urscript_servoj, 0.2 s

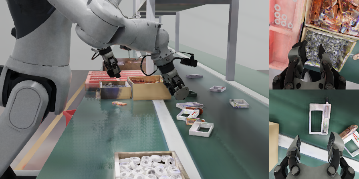R joints -32 -65 14 -84 -31 37 56, 478 -46 41, 40 16 -90, 38 -93 0, 74. L joints -8 -52 52 -138 -103 37 71, 235 205 84, 40 13 -91, 34 -94 1, 27. Camera 282 -1275 309, 2 98 -19, 100 -2 0
servoj([-0.5509, -1.1425, 0.2384, -1.4702, -0.5476, 0.6395, 0.9722]) # right
rq_move(99) # right
servoj([-0.1398, -0.9002, 0.9157, -2.4107, -1.7950, 0.6493, 1.2352]) # left
rq_move(198) # left

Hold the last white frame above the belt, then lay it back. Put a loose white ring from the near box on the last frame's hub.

servoj([-0.5245, -1.2129, 0.2635, -1.3307, -0.5306, 0.6201, 0.9687]) # right
rq_move(100) # right
servoj([-0.1409, -0.9008, 0.9166, -2.4107, -1.7953, 0.6487, 1.2350]) # left
rq_move(199) # left
